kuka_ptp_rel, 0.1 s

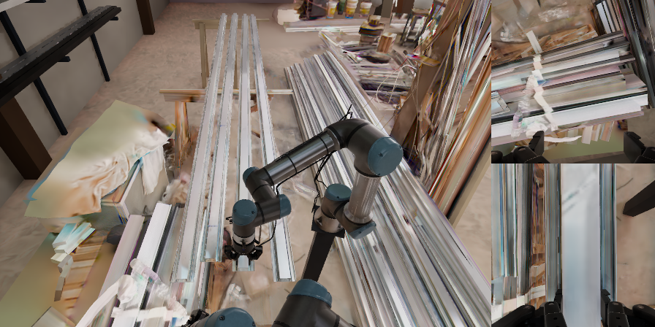R joints 129 -82 103 -111 -90 -67, 324 55 939, 1 0 -100, -96 -28 -1, 42. L joints 72 -127 112 -103 -82 -15, 369 434 1175, 48 -1 -88, 2 100 -1, 88. Camera 167 571 1920, 21 -72 -67, -96 -29 1

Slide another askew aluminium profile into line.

R: PTP_REL {A1 0.19, A2 0.14, A3 -0.03, A4 -0.11, A5 0.00, A6 0.19}
R: GRIP(1.3)
